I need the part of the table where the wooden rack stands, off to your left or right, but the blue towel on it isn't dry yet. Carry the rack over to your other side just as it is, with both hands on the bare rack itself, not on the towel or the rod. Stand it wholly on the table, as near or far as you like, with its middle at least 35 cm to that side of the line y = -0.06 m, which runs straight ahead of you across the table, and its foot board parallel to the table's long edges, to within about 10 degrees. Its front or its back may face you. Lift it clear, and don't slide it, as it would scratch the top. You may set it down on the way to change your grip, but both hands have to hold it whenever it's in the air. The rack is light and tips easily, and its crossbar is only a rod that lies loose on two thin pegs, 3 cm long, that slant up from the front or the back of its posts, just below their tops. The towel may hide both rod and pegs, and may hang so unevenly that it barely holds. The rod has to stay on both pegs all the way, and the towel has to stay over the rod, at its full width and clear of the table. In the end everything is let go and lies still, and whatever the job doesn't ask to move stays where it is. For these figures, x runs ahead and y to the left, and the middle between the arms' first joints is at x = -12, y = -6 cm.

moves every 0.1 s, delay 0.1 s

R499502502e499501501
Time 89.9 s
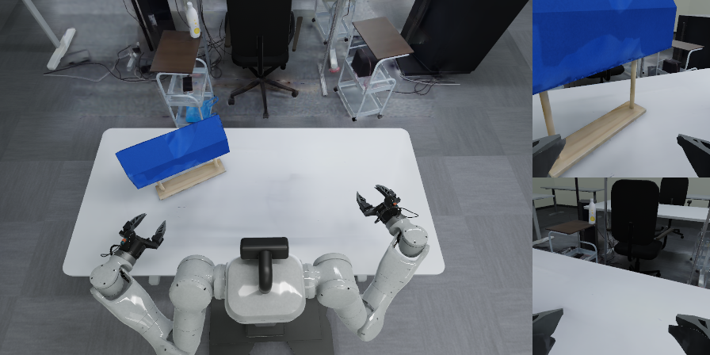C563 R596774379462527588592499540079e580790265 L394773348532527591594499467079e429786242

R498507507500500502500e497503504
R495515514500501505500e495505508
R490522522499501506500e492508511
R482528528499500508500e489510516
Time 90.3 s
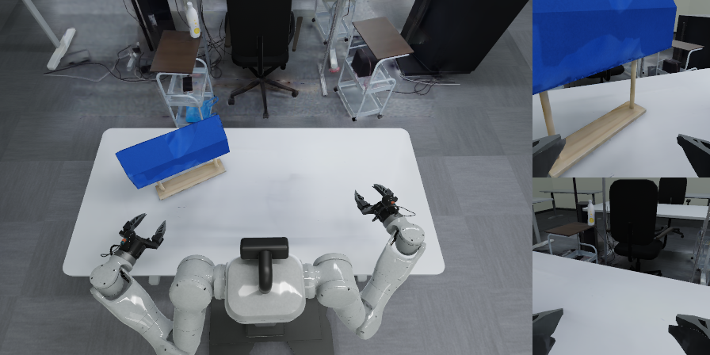C563 R595778383462526589592503539079e579791267 L394773348532527591594499467079e429786242

R474533535499499509500e487512520
R464538540497499510500e485512524
R453539545497498510500e483512527
R440539547497496509500e481511530
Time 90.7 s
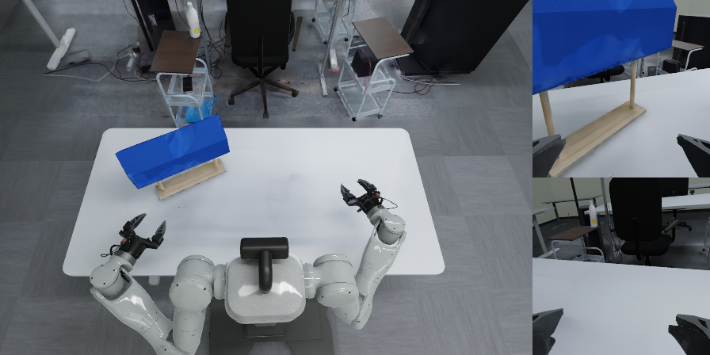C563 R581795400458524588591518538079e572796276 L394773348532527591594499467079e429786242

R427539549497494508500e479510533
R414534548497493506500e477508535
R403530545496491504500e476506536
R395523540497489502500e476503537
